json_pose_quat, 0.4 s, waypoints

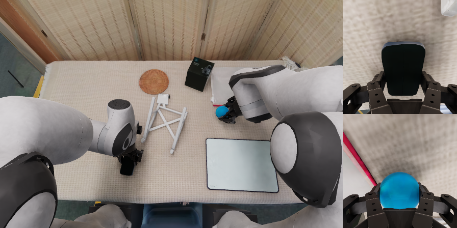R 488 -223 29, 13 45 -88, -96 26 0, 50. L 244 196 25, -42 6 -90, -15 -99 0, 53. Camera 134 -11 867, 37 3 -93, 4 -100 -2
{"right": {"position": [0.488, -0.223, 0.029], "rotation": [0.193, -0.589, 0.772, 0.145], "gripper": 0.050}, "left": {"position": [0.244, 0.196, 0.025], "rotation": [0.017, -0.973, 0.071, 0.218], "gripper": 0.053}}

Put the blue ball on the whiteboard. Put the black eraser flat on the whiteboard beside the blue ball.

{"right": {"position": [0.476, -0.229, 0.057], "gripper": 0.010}, "left": {"position": [0.251, 0.173, 0.109], "rotation": [0.017, -0.974, 0.071, 0.215], "gripper": 0.013}}
